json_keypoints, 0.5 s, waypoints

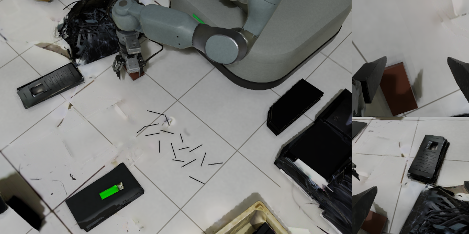R 299 -330 233, 78 23 -58, 27 -96 -2, 101. L 330 -106 79, 11 7 -99, 91 -41 7, 73. Camera 787 575 1288, -34 -32 -88, -73 68 4
{"right": {"points": [205.1, -356.9, 303.1, 282.6, -271.0, 234.6, 314.8, -388.1, 231.9]}, "left": {"points": [316.9, -113.9, 198.2, 372.0, -125.2, 82.4, 287.3, -86.5, 76.0]}}

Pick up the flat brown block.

{"left": {"points": [275.6, -115.6, 194.4, 318.0, -155.6, 79.5, 224.9, -141.9, 78.9]}}
